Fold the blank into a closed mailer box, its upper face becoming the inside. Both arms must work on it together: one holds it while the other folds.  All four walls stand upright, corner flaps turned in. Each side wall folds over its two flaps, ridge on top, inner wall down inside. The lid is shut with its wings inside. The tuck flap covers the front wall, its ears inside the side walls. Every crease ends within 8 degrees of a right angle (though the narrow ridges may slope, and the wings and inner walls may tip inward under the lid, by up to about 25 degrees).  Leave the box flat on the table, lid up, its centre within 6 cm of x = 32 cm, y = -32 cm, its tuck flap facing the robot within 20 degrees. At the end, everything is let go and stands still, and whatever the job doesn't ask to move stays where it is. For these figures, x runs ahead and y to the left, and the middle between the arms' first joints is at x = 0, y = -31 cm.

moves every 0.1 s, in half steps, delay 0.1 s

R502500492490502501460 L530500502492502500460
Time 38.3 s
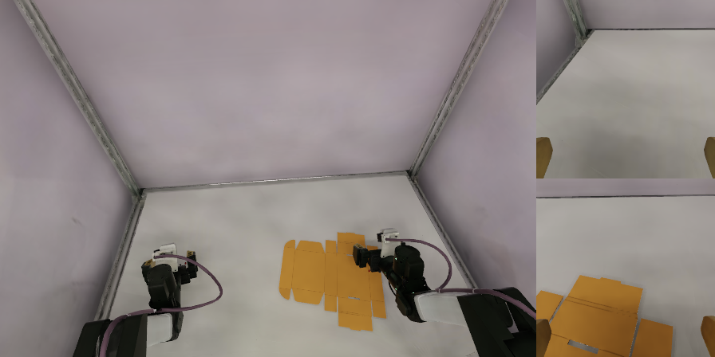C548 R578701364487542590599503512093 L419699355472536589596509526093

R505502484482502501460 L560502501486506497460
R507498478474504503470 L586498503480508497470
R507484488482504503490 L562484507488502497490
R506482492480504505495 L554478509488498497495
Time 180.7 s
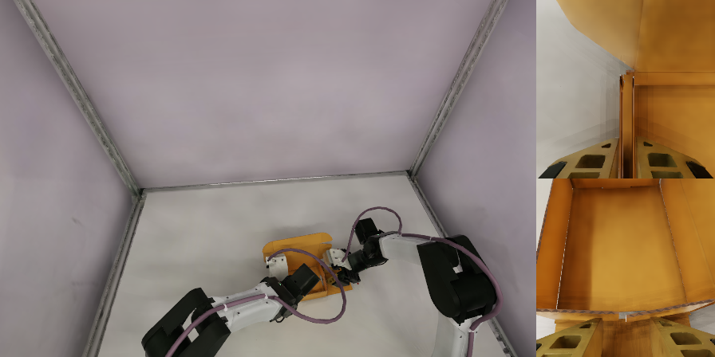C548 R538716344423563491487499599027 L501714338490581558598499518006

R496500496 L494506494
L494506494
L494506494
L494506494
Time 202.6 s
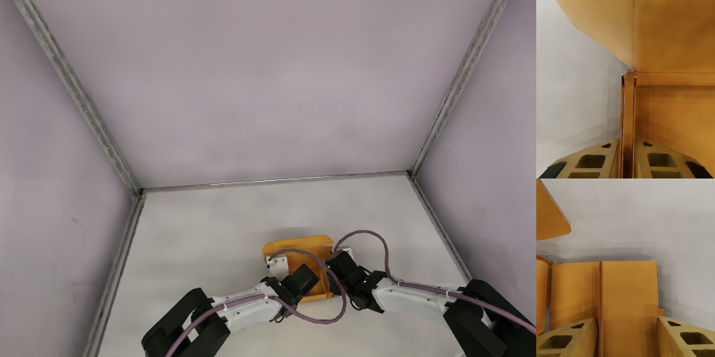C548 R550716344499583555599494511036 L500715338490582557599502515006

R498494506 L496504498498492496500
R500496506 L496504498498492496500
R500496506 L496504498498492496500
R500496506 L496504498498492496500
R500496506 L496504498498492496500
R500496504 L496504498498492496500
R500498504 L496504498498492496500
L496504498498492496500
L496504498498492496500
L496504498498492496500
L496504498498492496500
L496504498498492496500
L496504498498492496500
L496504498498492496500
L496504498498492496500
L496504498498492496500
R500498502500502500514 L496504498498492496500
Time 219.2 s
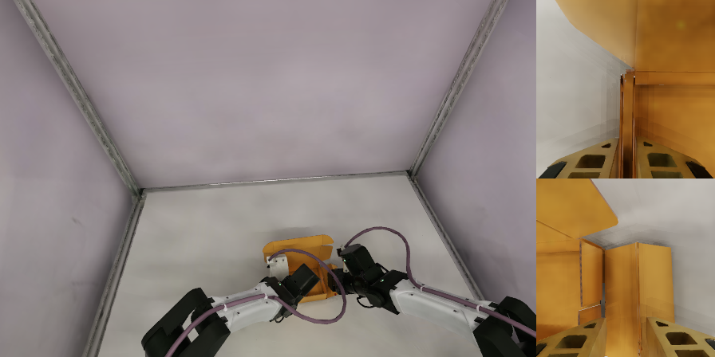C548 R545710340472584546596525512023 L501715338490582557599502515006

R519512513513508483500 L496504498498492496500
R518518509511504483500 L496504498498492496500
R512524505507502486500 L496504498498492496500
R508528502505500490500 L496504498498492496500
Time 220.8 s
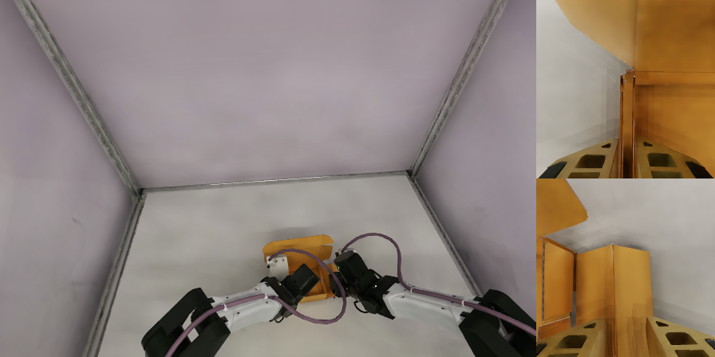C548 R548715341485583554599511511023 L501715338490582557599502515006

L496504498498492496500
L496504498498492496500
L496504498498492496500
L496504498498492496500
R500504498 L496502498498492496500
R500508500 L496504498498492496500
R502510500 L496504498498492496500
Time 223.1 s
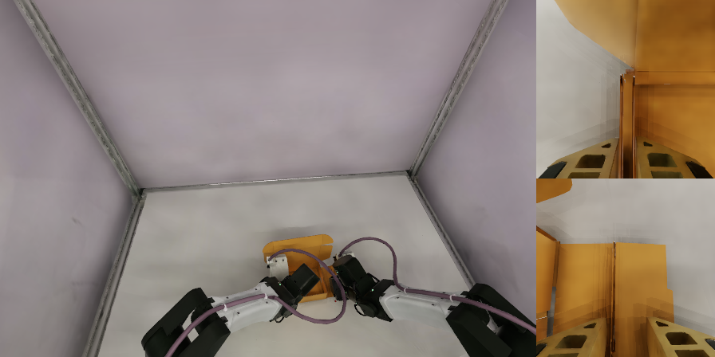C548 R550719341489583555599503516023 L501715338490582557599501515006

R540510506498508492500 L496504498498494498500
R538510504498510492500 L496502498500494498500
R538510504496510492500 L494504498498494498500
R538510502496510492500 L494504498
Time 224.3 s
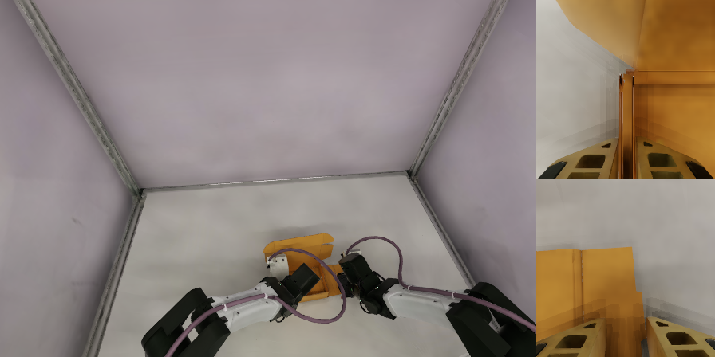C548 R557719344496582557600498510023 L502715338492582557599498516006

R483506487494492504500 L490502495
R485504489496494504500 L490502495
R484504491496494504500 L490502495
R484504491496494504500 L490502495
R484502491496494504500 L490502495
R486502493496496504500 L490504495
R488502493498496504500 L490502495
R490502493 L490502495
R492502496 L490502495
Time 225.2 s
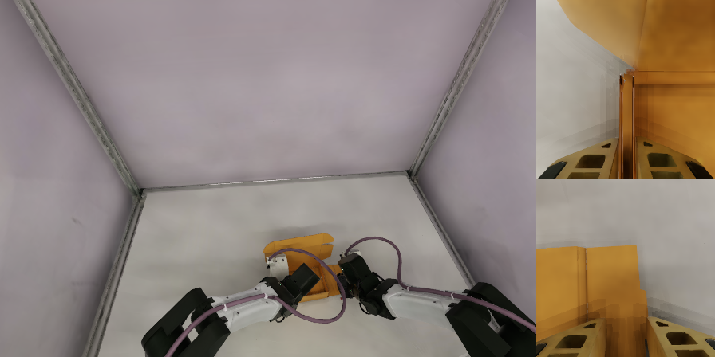C548 R556720343496582557599498511023 L501715338492582557599498516006

R494502496 L490504495
R496502496 L490504495
R496502498 L490502495
R496502498 L490502495
R496502498 L490502495
R496502498 L490502497
R496502498 L490502497
R496502498 L490502495
R496502498 L490502495
R496502498 L490502495
R498496500 L490502495
R500488504 L490502495
R502480504 L490502495
R506472504 L490502495
R512472505495498512508 L490502495
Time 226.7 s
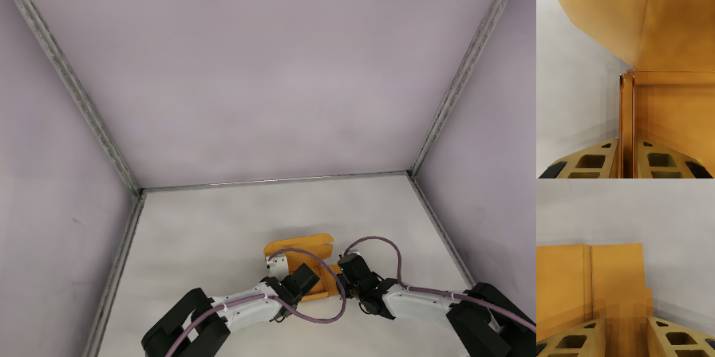C548 R556720343494583556599499512023 L501715338492582557599498517006

R515472511493498524508 L490502497
R521470519492500534500 L490502497
R525468523496500536500 L490502495
R525468523496500536500 L492502496
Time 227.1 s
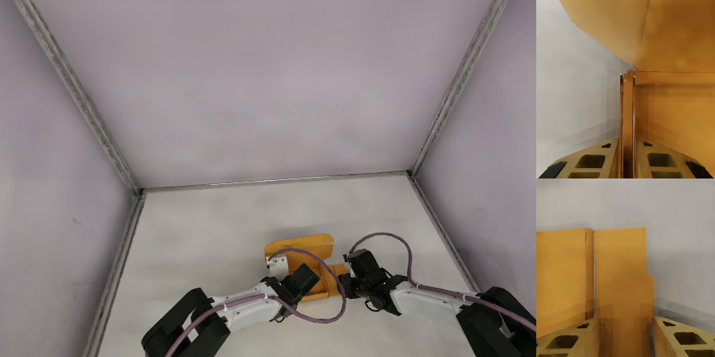C548 R556719341482587546598513514030 L501715338492582556599498517006

R523468523498498536500 L492502496
R521468523500498536500 L490502497
R523468525500498536500 L490502497
R521468525500498536500 L490502495
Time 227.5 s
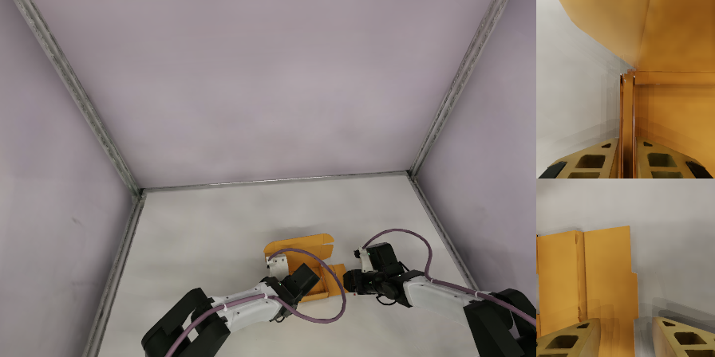C548 R559719341465585538593534511030 L501715338492582556599498517006

R518468529502496538500 L492502496500498500500
R516468533502496538500 L490502495500498496500
R516466537502496538500 L488502495500498492500
R518464539502496536500 L490504493503498488500
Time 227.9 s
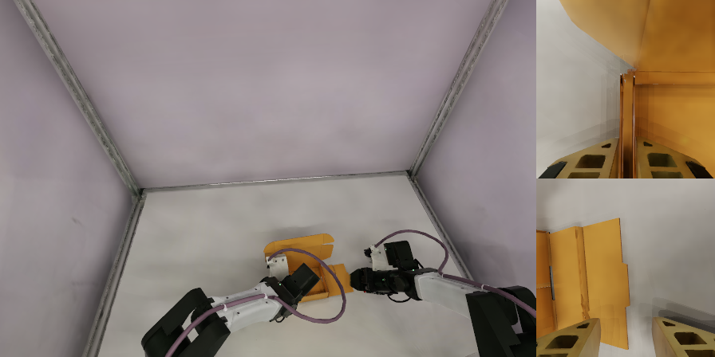C548 R562718340447579531584553507030 L501715338492582557599498517006

R520464539504496536500 L490502493501498486500
R516466537509496525500 L490504493501500488500
R510468535513496513500 L492504494499500488500
R508472534518498505500 L492504494498500492500
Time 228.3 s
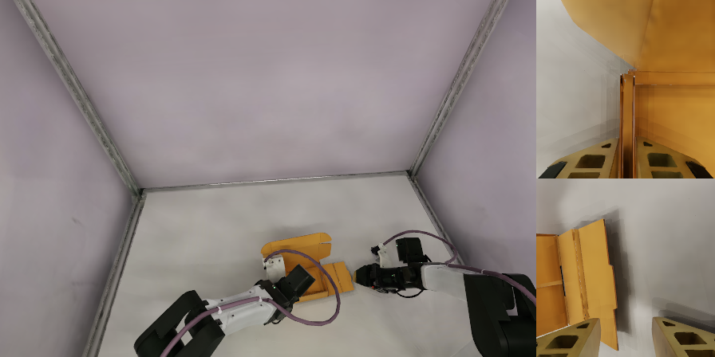C548 R563717340433570525573568504030 L501715337497581558598491517006

R512474537518500499500 L492502494498500494500
R516478539518502497500 L492502494
R518480541518504495500 L492502494
R516482537516504495500 L492502494
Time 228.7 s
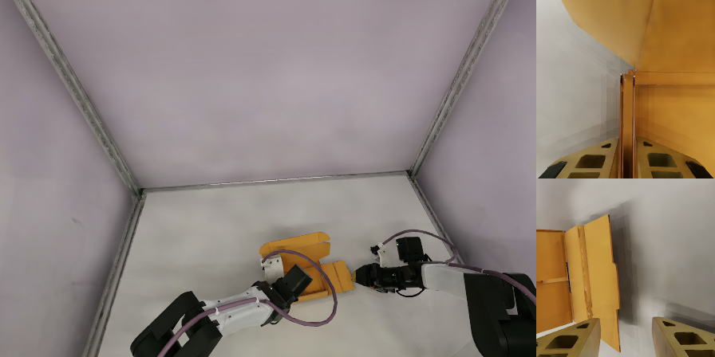C548 R562715340431568524571570506030 L501715337499581558598489517006

R512488529514504497500 L492504494
R509492521510502497500 L494502494
R507494516510502497500 L492502494
R505496512506502496500 L492504494
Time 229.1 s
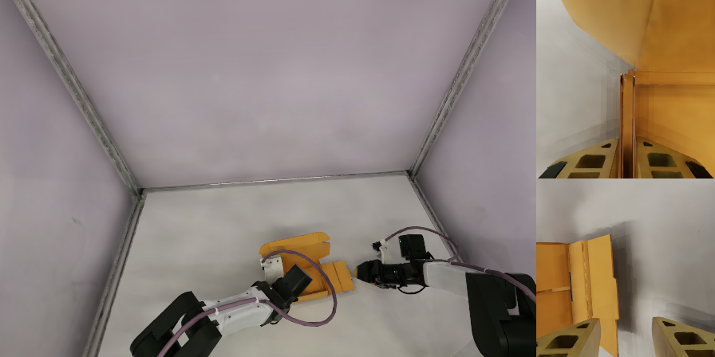C548 R563714343432568527572569507030 L501715337500581558598488517006

R503496510506502496500 L492502494
R504498506 L492502494
R502498504 L494502494
L492502494
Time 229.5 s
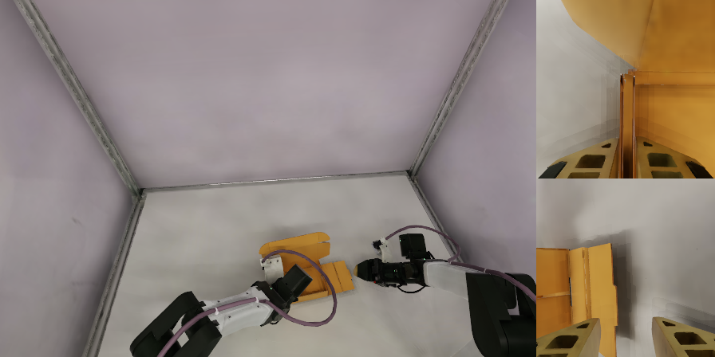C548 R564714344432568529572568509030 L501715337500581558598488517006

L492502494
L492502494
L494502494
R498498496 L492502494
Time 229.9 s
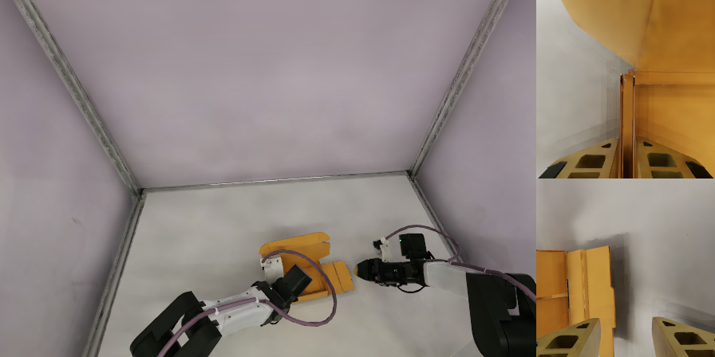C548 R564714345433568530573568509030 L501715337500581558598488517006

R498500496 L494502494
R498502496 L492502494
R498502496 L494502494
R498502496 L494502494
R490506495498500502506 L492502494498500496500
R482510495498500502506 L492502494
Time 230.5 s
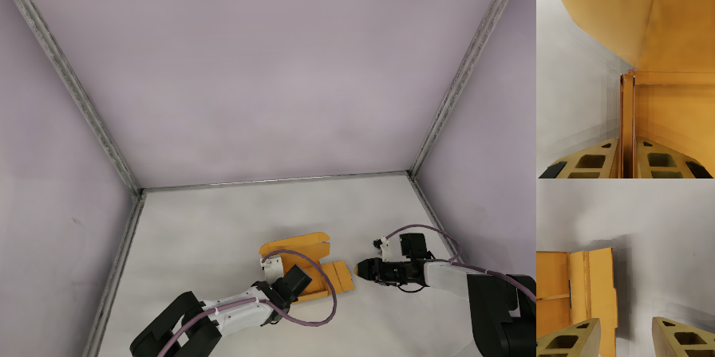C548 R564713345433568531573568509032 L501715337500581558598488517006

R478514495 L492504494498500494500
R472520490 L492502494500500494500
R476520491 L492502494
R480518493 L492502494
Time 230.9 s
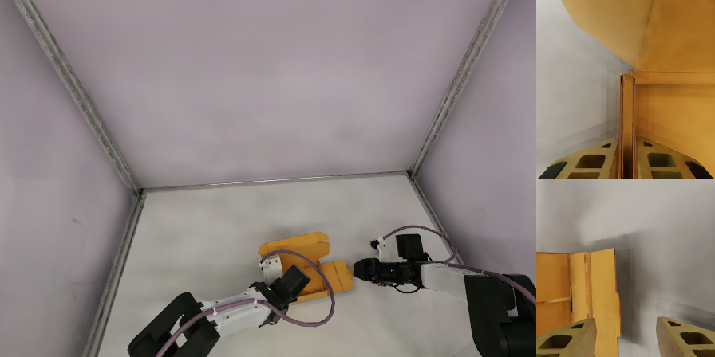C548 R561714345433567531572568510036 L501715337502581559598486517006

R484516493 L494502494
R486516493 L492502494
R482516491 L492502494
R477516489 L492502494
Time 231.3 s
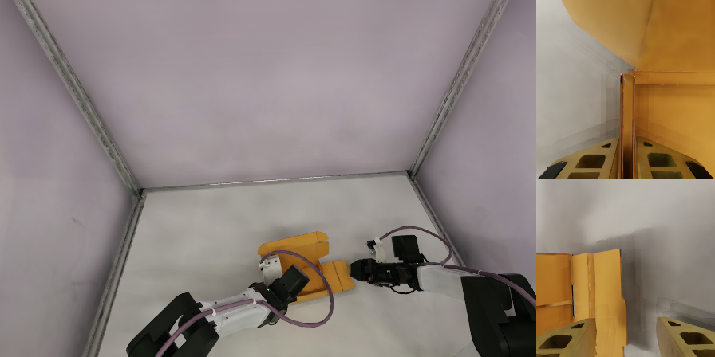C548 R559714345433567532572568510036 L501715337502581559597485517006

R475516489 L492502494
R477514489 L492502494
R482512493 L494502494
R484512493 L492502494
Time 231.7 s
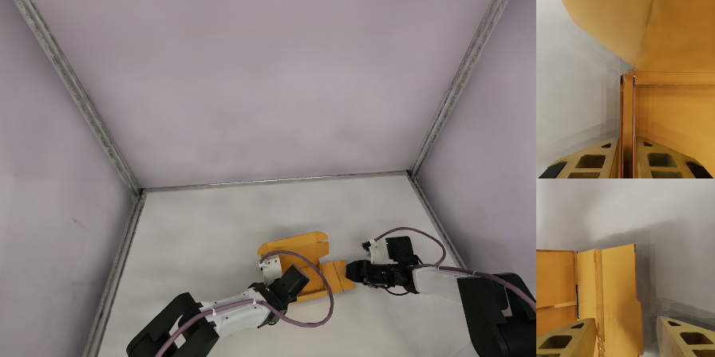C548 R555714344432567531572569510036 L500715337502581559597485517006

R482512493 L492502494
R484512491 L494502494
R488510491 L494502494
R494510494 L492502496
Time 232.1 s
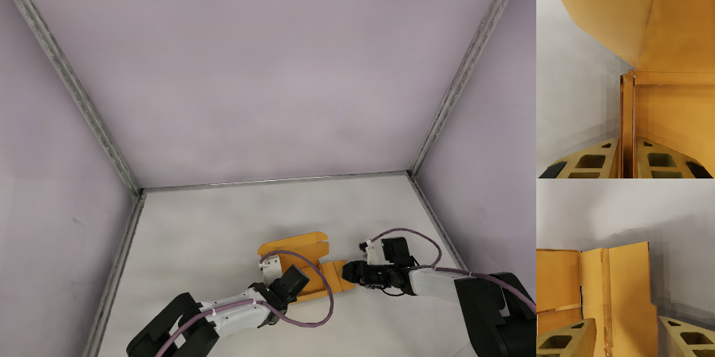C548 R553715344432567531572569509036 L501715337502581559597485517006

R498510496 L492502494
R498510494 L494502494
R498510494 L492502494
R498510494 L494502494
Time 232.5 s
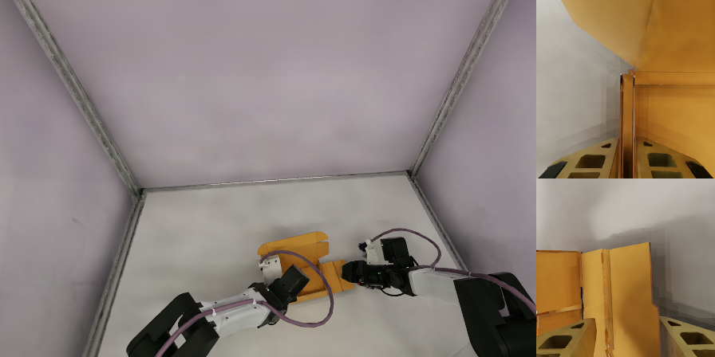C548 R553715344433567531572569509036 L501715337502581559597485517006

R498508494 L494502494
R498506496 L492502494
R498506498 L494502494
R500504498 L494502494
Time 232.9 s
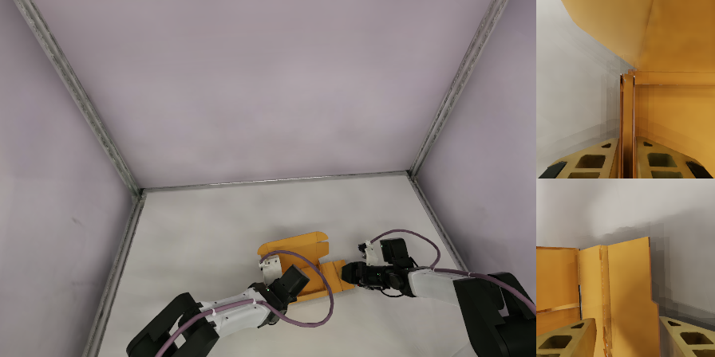C548 R553715343433567531573568509036 L501715337502581559597485517006

R500504498 L492502494
R500504498 L492502494
R500504498 L492502494
L494502494
L494502494
L492502494
L492502494
L494502494
L492502494
L492502494
L492502494
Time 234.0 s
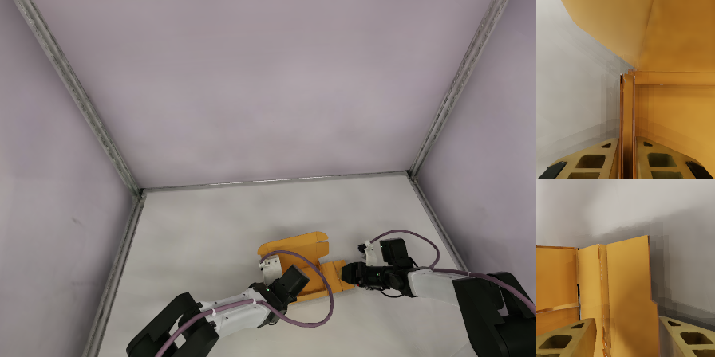C548 R553716343433568531573568509036 L500715337502581559597485517006

L492502494
R498502500500500500495 L494502494498500502500
R498502500500500500495 L494502494498500504500
R500504500500500500491 L494502494498500508500
R502504502500500500494 L496502496495500512500
R504504502500500500491 L494502498495500516500
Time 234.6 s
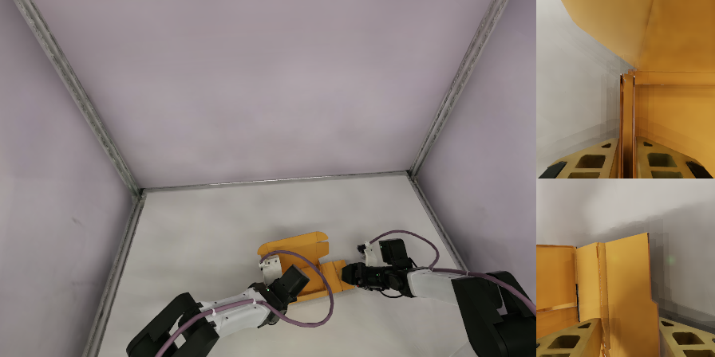C548 R552716343433568530573568509027 L501715337502581558597485517006

R504502502500500500494 L494502498497498518500
R504500502502500500490 L494502500499498518500
R506500504502500500493 L494502500499498520500
R506502504502500500492 L494502500501498518500
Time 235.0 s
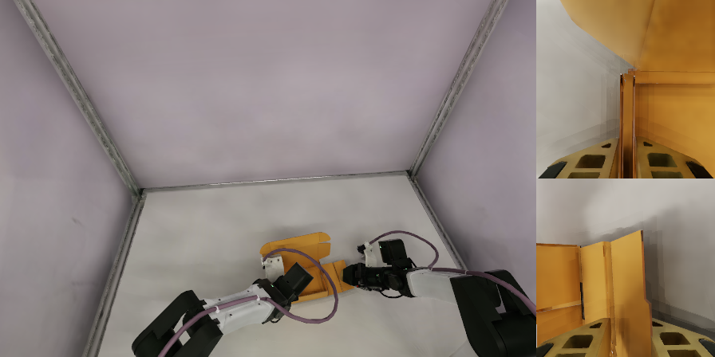C548 R552717343433568530573568508015 L501715337498583556598491517006

R506502504 L492502500501498518500
R504500502 L492502500501498514500
R504500502 L492502500503498514500
R504500502502498500492 L492502500503498512500
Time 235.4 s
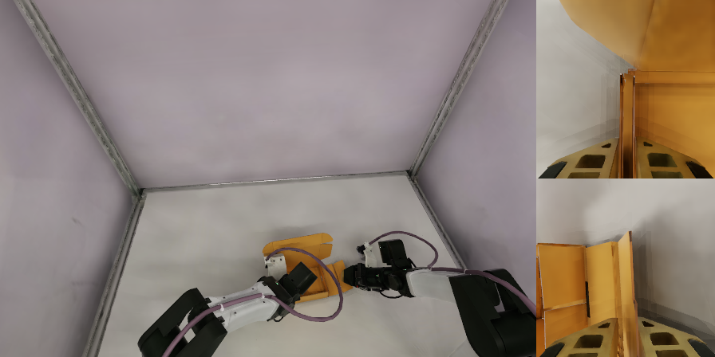C548 R552718343433568529573568508008 L501715337494583555598495517006

R504500502502498500492 L492502500503498510500
R506500504 L492502498503498510500
R506500504 L492502498502500508500
R506500504 L492502498502500508500
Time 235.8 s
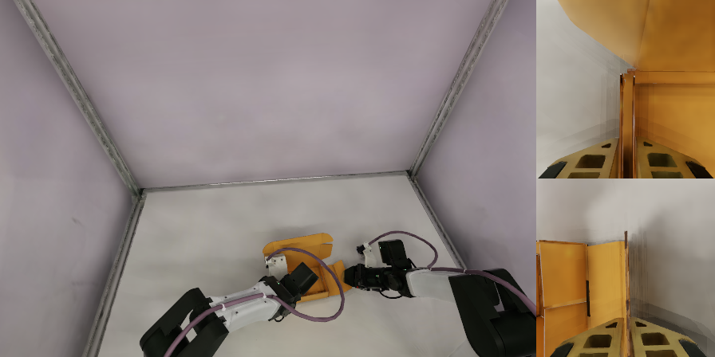C548 R552718343433568529573568511001 L501715337493583555598496517006

R504500504 L492502498502500508500
R504500504 L492502498502500508500
R504500502 L492502498502500508500
R504500502 L492502498502500508500
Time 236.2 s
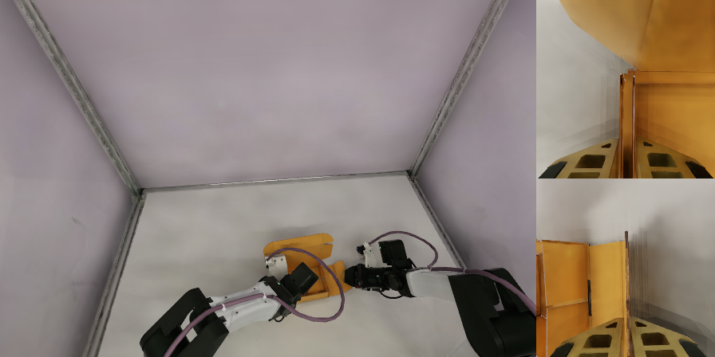C548 R552718343432567529572568511001 L501715337493583555598496517006

R504500502 L492502498502500508500
R504500502 L492502498502500508500
R504500502 L492502498502500508500
R504500502 L492502498502500508500
R504500502 L492502498502500508500
R504500502 L492502498502500508500
R504500502 L492502498502500508500
R504500502 L492502498502500508500
L496502498502500508514
L498500498502502508500
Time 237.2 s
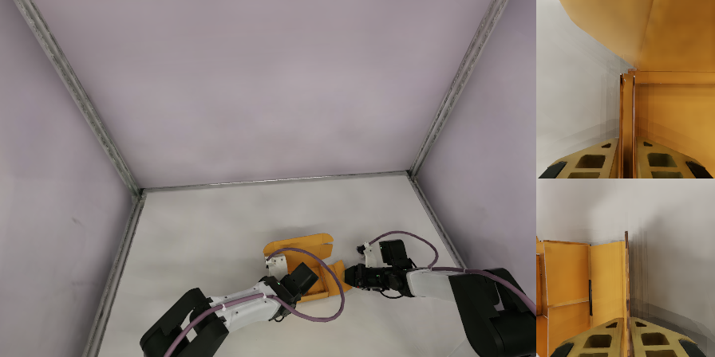C548 R552717343432567529572569510001 L501715337493583555598497517009

L500494502504502506509
L503476514510500501500
L503474516512500501500
L503474518512500501500
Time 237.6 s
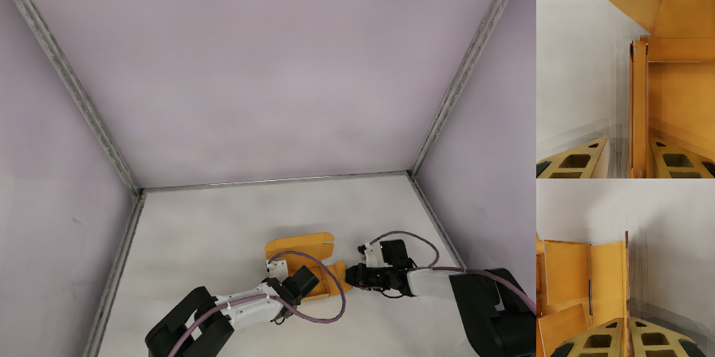C548 R553718343432568529572569509001 L501718335491585551599500516020

L501472518512500501500
L503468514512500501500
L503466512512500501500
L504454504512500501500
L504444498512500501500
L507418486512500501500
R498498504 L509394476512498499500
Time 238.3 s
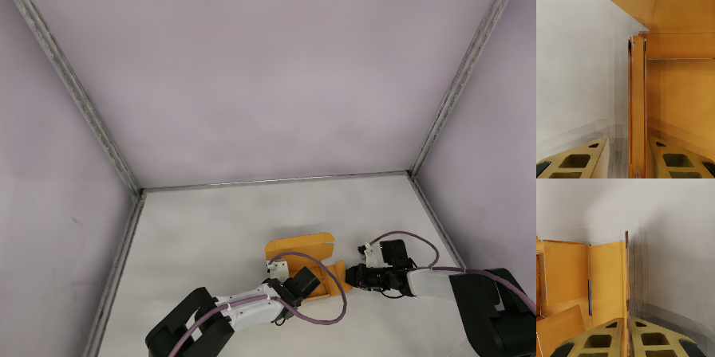C548 R553718343432568529572568509001 L501718334491586551599501516020

R500498504 L509394482514498497500
R500498506 L488410497523504491528
L463432510527510485528
L461446518535522480515
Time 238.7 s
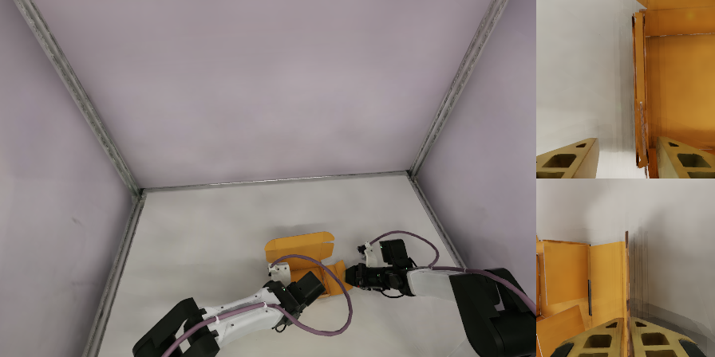C548 R553718343433568529573568509001 L500711326490587549599504512040

L476448529541534474500
L476452535543538476500
L492448542548542471500
L521430551554548459500
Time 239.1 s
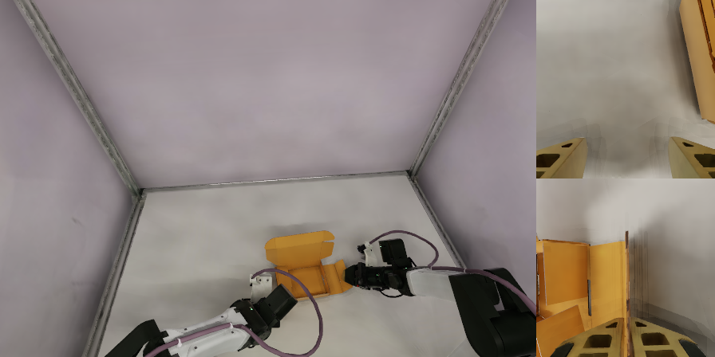C548 R553718343433568530573568508001 L487714321499585553600503498048

R498500496 L533418556557550453500
R498500496 L535412558559552451500
R498500496 L535408558561552451500
R496500494 L533406554563554451500
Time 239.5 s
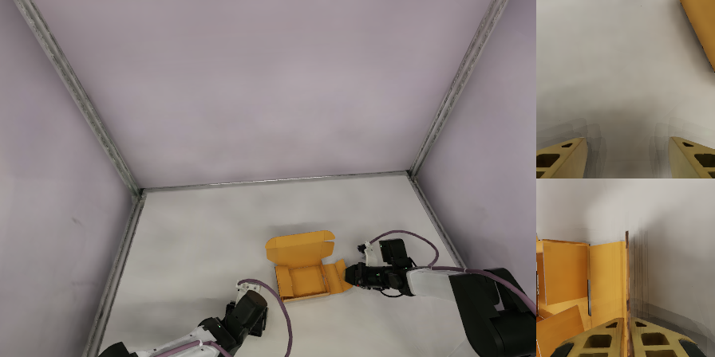C548 R553718344434569530573567508001 L482716321519580557597493477048

R496500494 L533400554565556451500
R494500494 L531394556567558452500
R494500494 L531388558571558454500
R494500494 L533386564574560456500
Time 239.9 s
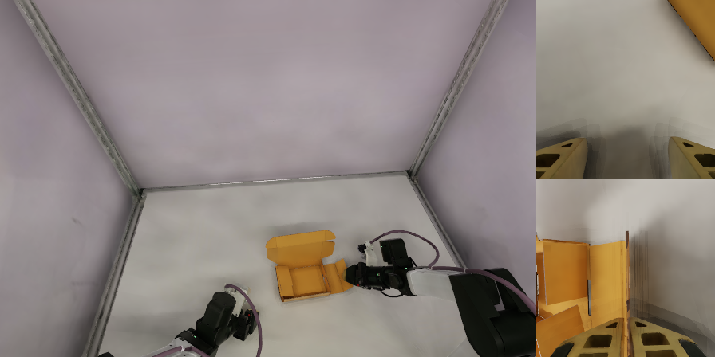C548 R553718344434569530574567508001 L478718321542571557589481459048

R494500494 L533394564574562460500
R494500494 L534396568576562462500
R496500494 L534392568580562462500
R496500494 L534388572582562464500
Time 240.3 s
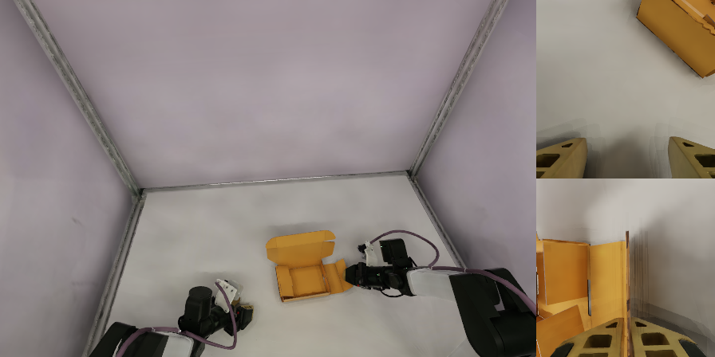C548 R553718344434569530574567509001 L477718325561558553577472442048

R496500496 L530394572580560468500
R496500496 L524398569580558470500
L521402563582556472500
L515408559580556472500
